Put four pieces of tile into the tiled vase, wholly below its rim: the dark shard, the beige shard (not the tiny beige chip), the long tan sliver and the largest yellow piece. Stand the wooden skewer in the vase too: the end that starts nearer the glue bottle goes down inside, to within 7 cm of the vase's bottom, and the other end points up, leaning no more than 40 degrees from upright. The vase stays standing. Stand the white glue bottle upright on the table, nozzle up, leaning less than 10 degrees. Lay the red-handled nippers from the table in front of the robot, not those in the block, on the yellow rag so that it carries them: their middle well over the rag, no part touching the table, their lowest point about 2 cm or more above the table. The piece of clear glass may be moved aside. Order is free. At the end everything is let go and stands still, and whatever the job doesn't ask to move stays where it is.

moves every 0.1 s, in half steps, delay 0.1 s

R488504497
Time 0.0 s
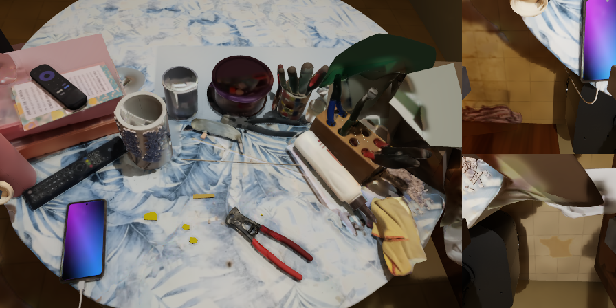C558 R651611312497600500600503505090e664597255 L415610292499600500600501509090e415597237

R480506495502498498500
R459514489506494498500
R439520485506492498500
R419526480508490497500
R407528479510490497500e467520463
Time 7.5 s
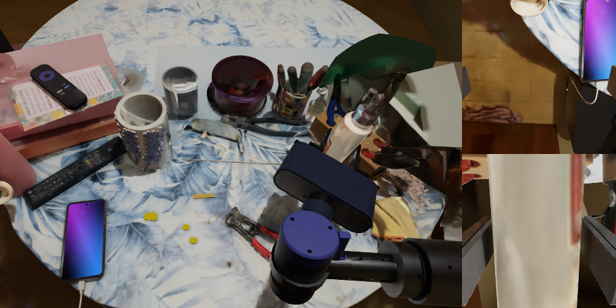C558 R566622333545525586412494548052e615587265 L415610292499600500600501509090e415597237

R504528498500494494490
R500514500
Re501506490
hold
hold
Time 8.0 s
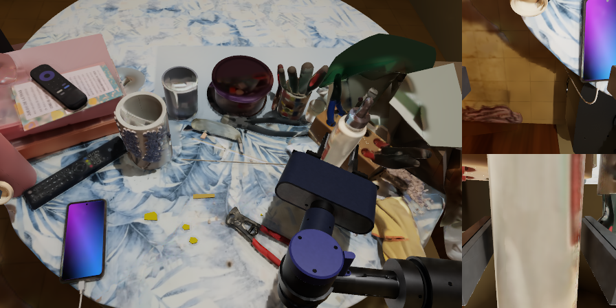C558 R567626334542522588410500543052e619592260 L415610292499600500600501509090e415597237

hold
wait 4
R500500500
R500504500e500516470
R500506500e499520460
R502508496
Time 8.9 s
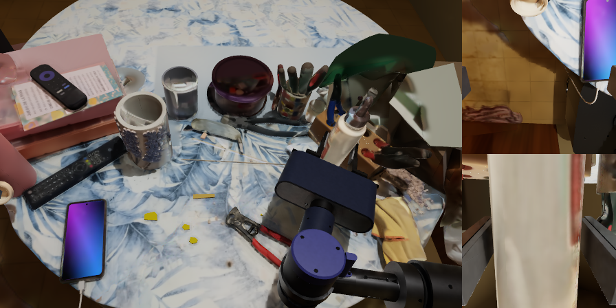C558 R567627334542522588410500543052e619593257 L415610292499600500600501509090e415597237

R502506498
R500504500e496512470
R500504500e495516460
R500508496
R500506498
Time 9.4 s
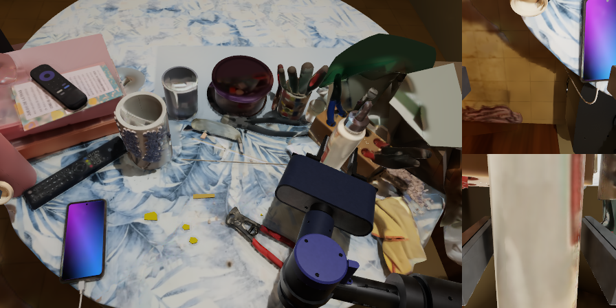C558 R568628334542522588410500543052e619597250 L415610292499600500600501509090e415597237

R500504500
R500506500e494510471
R500504500e492510467
R500508498
R498506500
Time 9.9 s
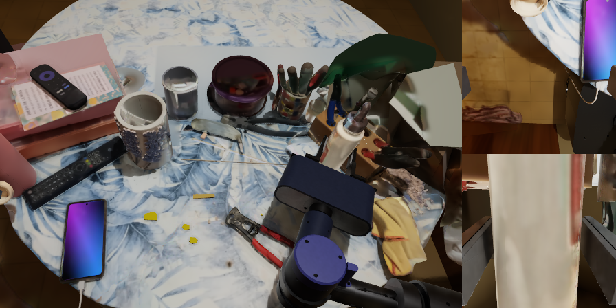C558 R567629334542522588410500543052e618598246 L415610292499600500600501509090e415597237

R500506500
R500506498
R500506498e495504484
R500500500
R500500500
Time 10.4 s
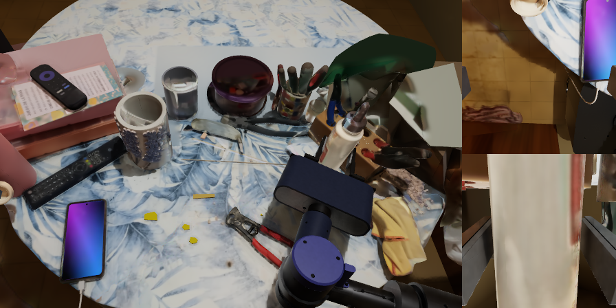C558 R567629334542521588410500543052e617598244 L415610292499600500600501509090e415597237

hold
hold
R500502500500500500529
R500502500500500500529
R500500500500500500514
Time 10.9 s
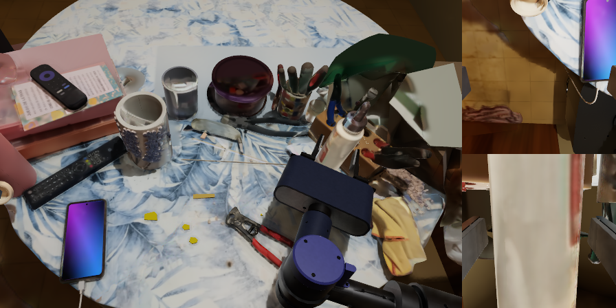C558 R567629334542521588410500543073e617598244 L415610292499600500600501509090e415597237

hold
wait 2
R495498490
R490494479
R481490458
R472486442
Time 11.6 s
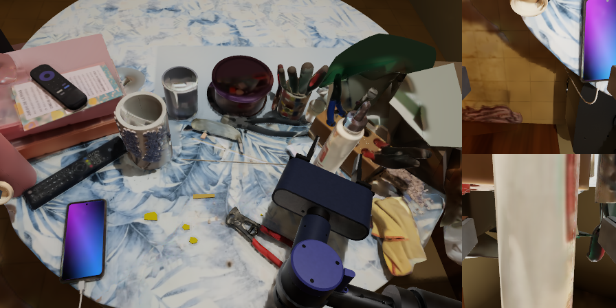C558 R566629331542522588410500543081e616598242 L415610292499600500600501509090e415597237

R478488440498506506500
R488488447495510514500
R501490454490520527500
R517494461485530537500
R525496466483534543500
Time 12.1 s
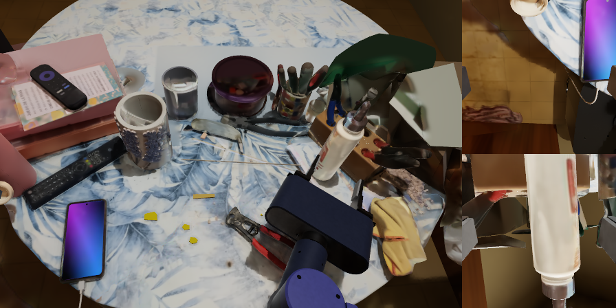C558 R563626317548533581416490554081e611598236 L415610292499600500600501509090e415597237

R531496466482538547500
R531496466482538547495
R531496466480538549495e509498519
R531496466480538549500e516500525
R532494470482538547500
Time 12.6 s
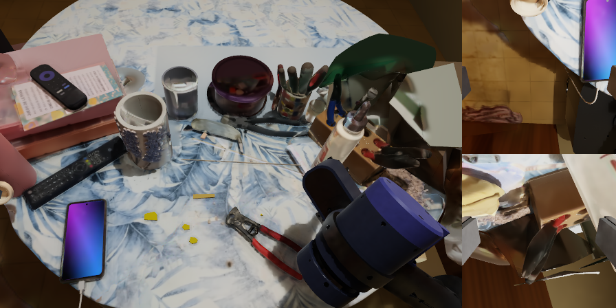C558 R570625307549569554451471582077e609597235 L415610292499600500600501509090e415597237

R530496468480538547500
R530498468480538547500
R528496468482538547495e528510502
R529496466482538547495e534512503
R530494470482538547500
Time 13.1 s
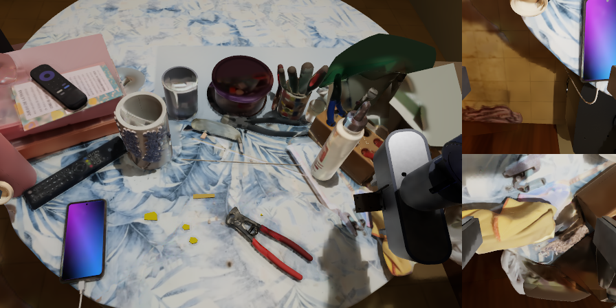C558 R578623298525593525497475597073e613599234 L415610292499600500600501509090e415597237

R530496468480538547500
R526496470483534543500e526512478
R524496474485530537500e531512482
R519498483490518525500
R511500489493512516500
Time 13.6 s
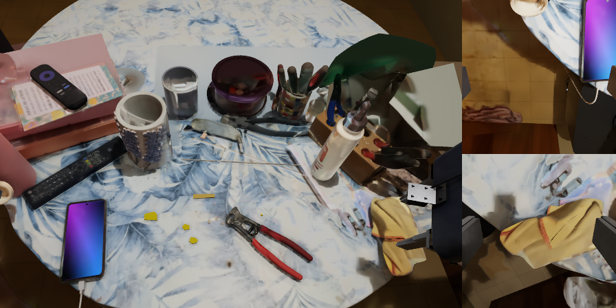C558 R585622291490599506535498594073e619602228 L415610292499600500600501509090e415597237

R504500494498506506500
Re516504507
Re515504509
hold
hold
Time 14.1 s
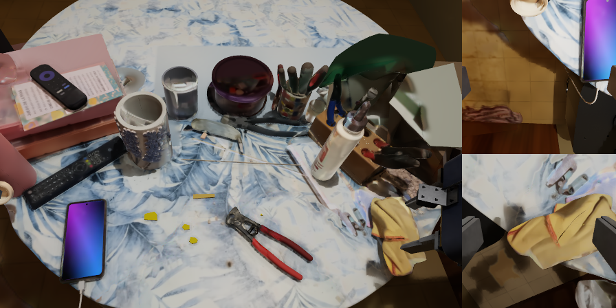C558 R586622290487599506538499593073e621602227 L415610292499600500600501509090e415597236

hold
L512506503
L524514504
L550530508500500500491
L571544513500500500491
L587552515500500498488
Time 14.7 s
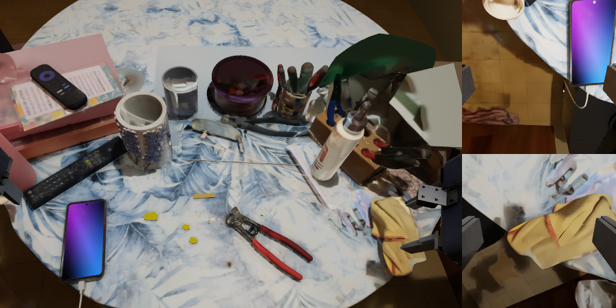C558 R586622290487599506538499593073e621602227 L424615294499600500600501509083e420599235

L597556515498500498490
L599558515498500500488
L597558517500500500490
L597558515500500498488
L597556515500500498489
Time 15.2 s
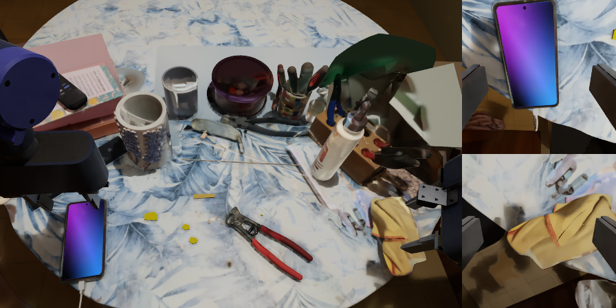C558 R586622290487599506538499593073e621602227 L449630298500600500600500509063e434602230

L593554515500500500488
L589554515500500500491
L567556511500500500493e510498499
L546558507498500500495e492500497
L520548503
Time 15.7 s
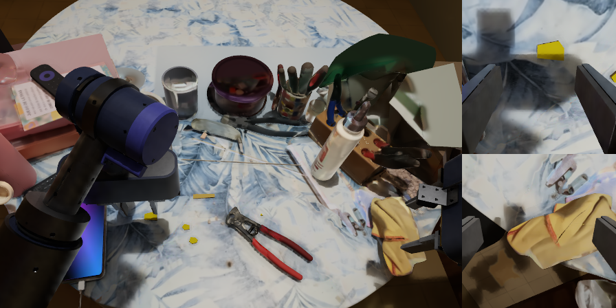C558 R586622290487599506538499593073e621602227 L472645302500600500600500510047e443602228

L504534500
L500518498
L500506498e488502499
Le490500501
hold
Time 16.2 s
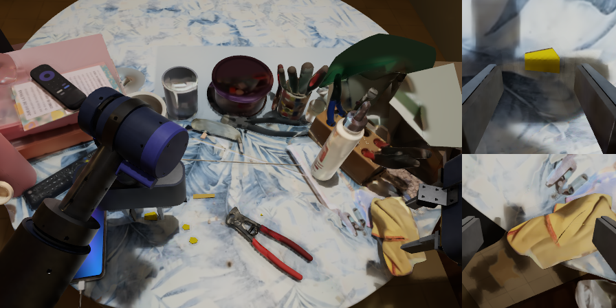C558 R586622290487599506538499593073e621602227 L473651302500600499599500510046e442602228

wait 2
L500500502
L500502502
L502504502
L502504502
L500504504e479498506
L502504504e477498508
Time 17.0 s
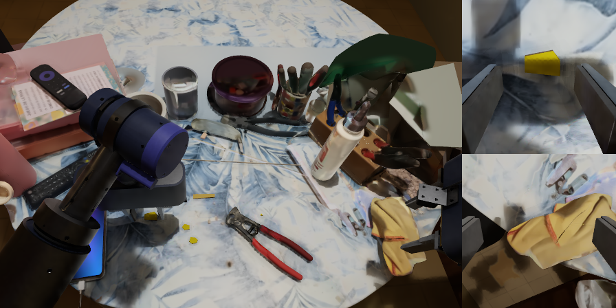C558 R586622290487599506538499593073e621602227 L473652302500600499599500510046e441602228

L500504504
L500504504
L500504502
L502504502
L502504502
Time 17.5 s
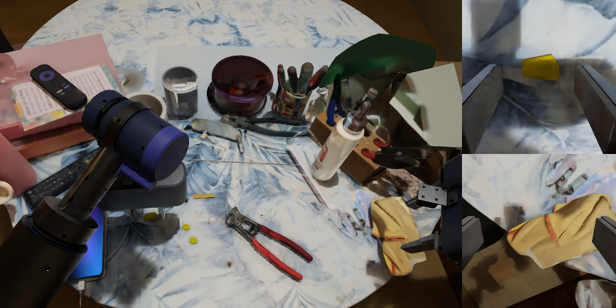C558 R586622290487599506538499593073e621602227 L473653303500600499599500510046e438602229

L502504504e486498505
L502504504e483498507
L498502504
L498504502
L500504502
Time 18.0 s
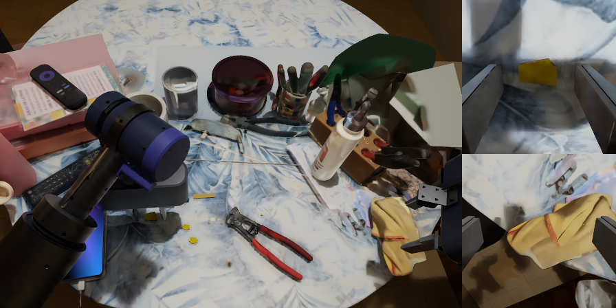C558 R586622290487599506538499593073e621602227 L474654303500600499599500510046e437602230

L500504500
L500504500
L500506500
L500506502
L500504502
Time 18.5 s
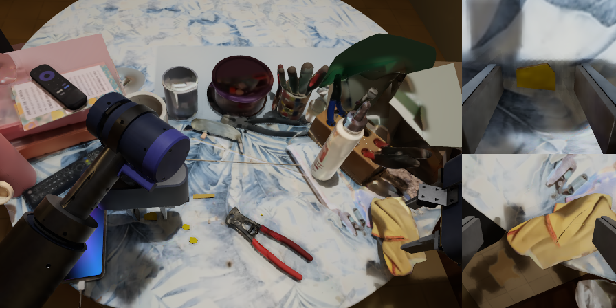C558 R586622290487599506538499593073e621602227 L474655304500600499599500510046e437602230

L500500500
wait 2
L500498500
L500496500
hold
L500500500
hold
L500500500500500500495
L500502500500500500495
L500500500500500500494
L500500500500500500494
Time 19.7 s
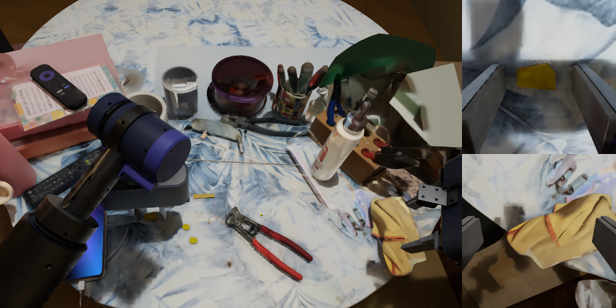C558 R586622290487599506538499593073e621602227 L474655304500600499599500510040e437602230

L500500500500500500494
L500500500500500500494
L500500500500500500494
L500500500500500500494
L500500500500500500494
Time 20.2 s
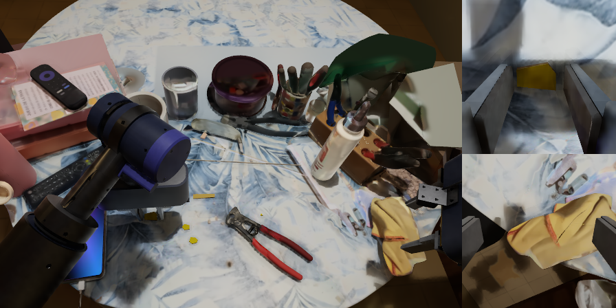C558 R586622290487599506538499593073e621602227 L474655304500600499599500510031e437602230

L500500500500500500494
L500500500500500500494
L500500500500500500494
L500500500500500500495
hold
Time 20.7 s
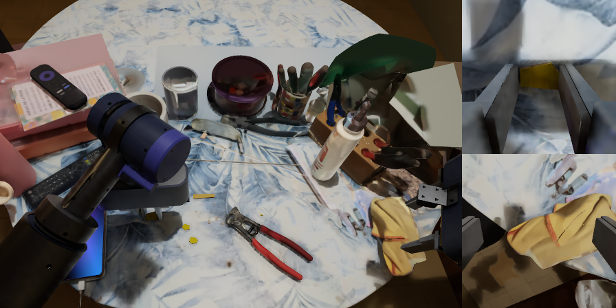C558 R586622290487599506538499593073e621602227 L474655304500600499599500510026e437602230

hold
L500500500500500500507
hold
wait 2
L500488500
L500476500
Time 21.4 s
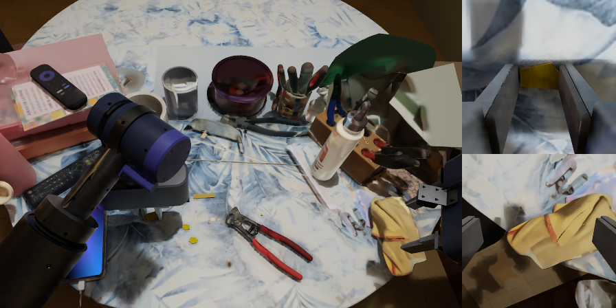C558 R586622290487599506538499593073e621602227 L474655304500600499599500510026e437601231

L499448512
L500424522
L501408536
L501400546
L502396548
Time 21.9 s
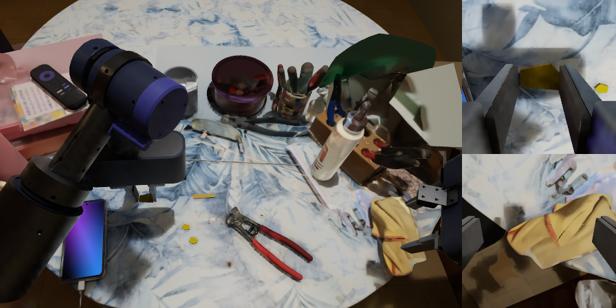C558 R586622290487599506538499593073e621602227 L473637309499600499600501510026e439597240

L502394548
L500402552
L498408556e504442575
L493434564e495444568
L488460573
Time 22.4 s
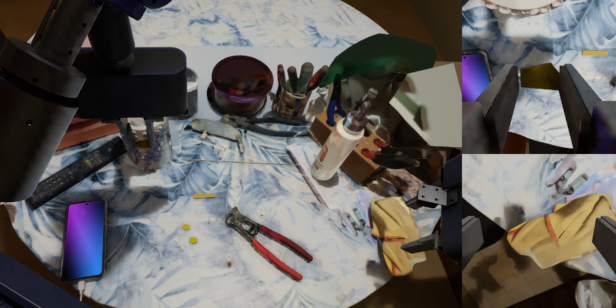C558 R586622290487599506538499593073e621602227 L473611324500600499600500510026e443583260

L486486579
L484504581
L488506557
L491504533
L497502516
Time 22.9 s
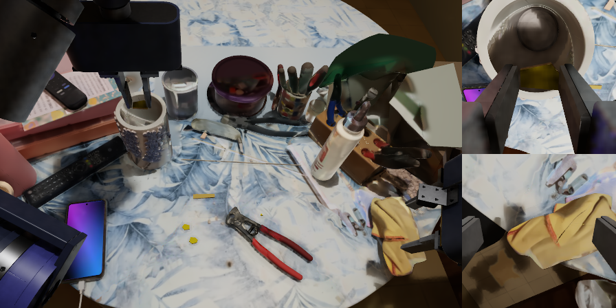C558 R586622290487599506538499593073e621602227 L470611340500600499599500510026e441573270

L500500506
hold
hold
hold
L500514500
L498528500
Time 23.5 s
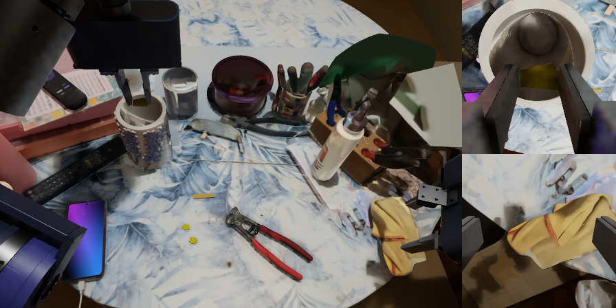C558 R586622290487599506538499593073e621602227 L470611342500600499599500510026e441573270

L498554500
L498576500
L498582498
L500580498
L500560498
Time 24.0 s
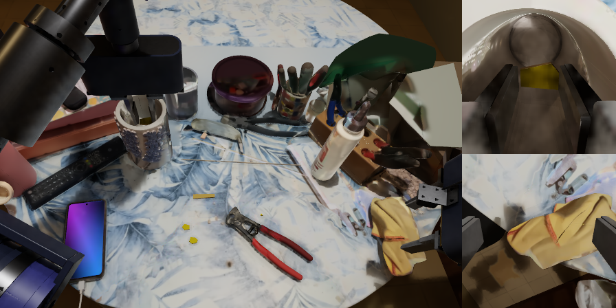C558 R586622290487599506538499593073e621602227 L470630342501600499599499510026e440578266

L498540498
L498520500500500500514
L500506500500500500507
hold
hold
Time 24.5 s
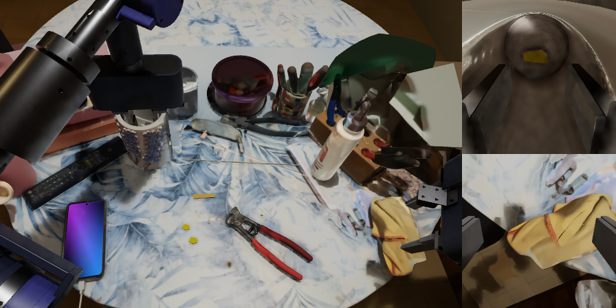C558 R586622290487599506538499593073e621602227 L470635342501600499599499510034e439580264

hold
hold
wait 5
L500486500
L500474500
L500452500
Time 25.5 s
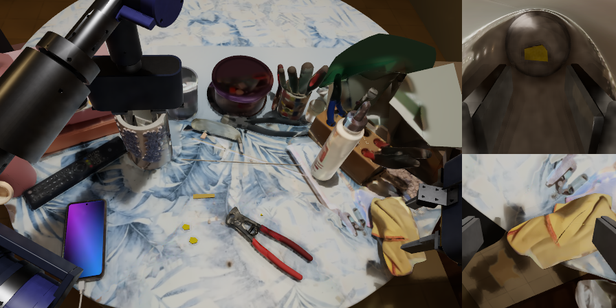C558 R586622290487599506538499593073e621602227 L470634341500600499600500510034e440579265

L500428500
L502420502
L502418502
L504432498502494500500
L506448496502490500500
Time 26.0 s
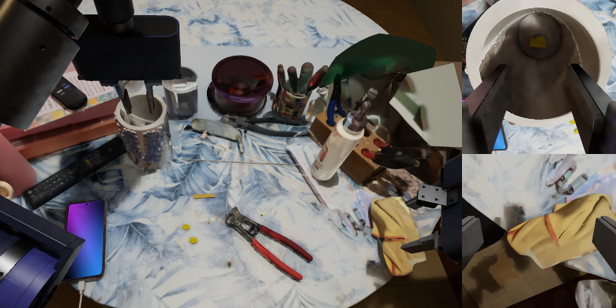C558 R586622290487599506538499593073e621602227 L469615341500600499599500511034e441575269

L517474487500478500500
L526494480500464500500
L538506471500450500500
L545518463500440500500
L547528461500438498500
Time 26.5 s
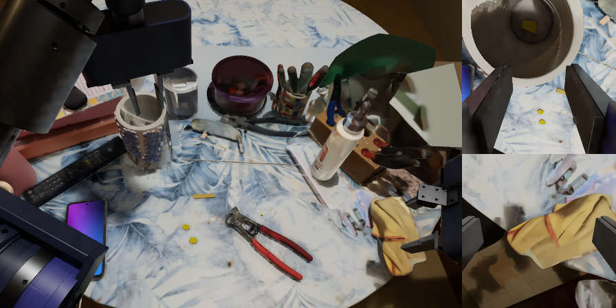C558 R586622290487599506538499593073e621602227 L476611336500600500589500545034e448576267

L547532461500436498500
L547544459500438500500
L547554459498438500500e525530456
L545570459498438500500e516532453
L543582459500440500500
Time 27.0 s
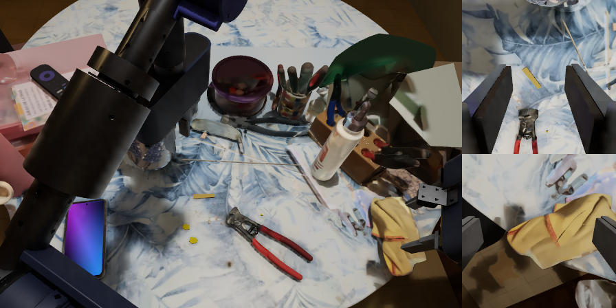C558 R586622290487599506538499593073e621602227 L488623326501600500545500589034e459584255

L545590457500438500495
L545594459500438500495
L532588468498456500500e491524463
L522580478498472500500e471520482
L507558490500486500500
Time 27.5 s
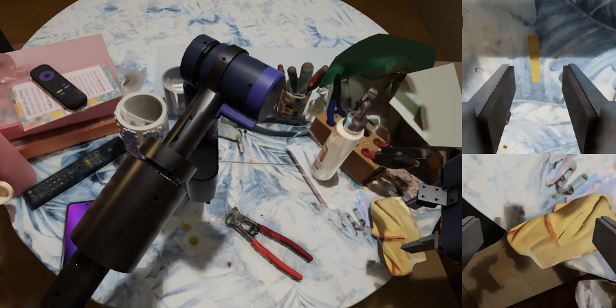C558 R586622290487599506538499593073e621602227 L499646317501600500494500600030e464591242

L502538494
L500516498
Le483500509
Le483500509
hold
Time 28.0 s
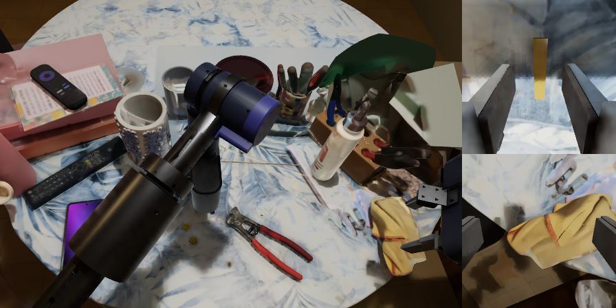C558 R586622290487599506538499593073e621602227 L500653316501600500491500600030e461593241

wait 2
L500502500
L498504502500496500500
L498504502
L500504500e471498516
L500504500e464498519
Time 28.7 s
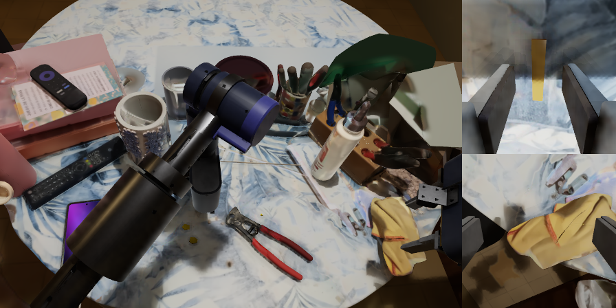C558 R586622290487599506538499593073e621602227 L500654316501600499489501599030e459593241

L498506502
L500506502
L500506500
L500504500e477498512
L500504500e473496516
